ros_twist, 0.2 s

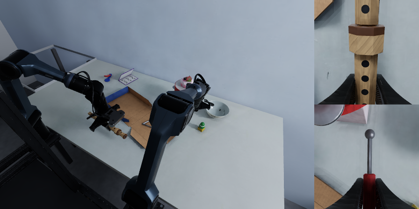R 488 -265 80, 34 19 -92, 34 -94 -7, 12. L 194 21 67, 8 -4 -100, -99 6 -8, 20. Camera -109 -429 657, 63 39 -67, 52 -85 0

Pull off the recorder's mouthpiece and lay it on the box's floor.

right_twist: {linear: {x: -0.086, y: 0.056, z: -0.011}, angular: {x: 0.04, y: -0.03, z: 0.25}}
right_gripper: {position: 0.000}
left_twist: {linear: {x: 0.000, y: 0.000, z: 0.000}, angular: {x: 0.00, y: 0.00, z: 0.00}}
left_gripper: {position: 0.006}
